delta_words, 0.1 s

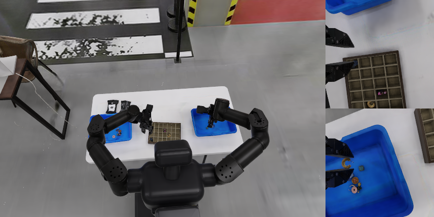R 348 1328 622, 0 100 1, 24 -1 97, 24. L -115 1335 563, -1 100 0, 98 1 -19, 32. Camera 1437, 0 87 50, 100 0 0

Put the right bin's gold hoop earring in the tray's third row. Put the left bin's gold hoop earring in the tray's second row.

R right 0 close 9 L left 62 up 12 near 1 cw 4 open 1
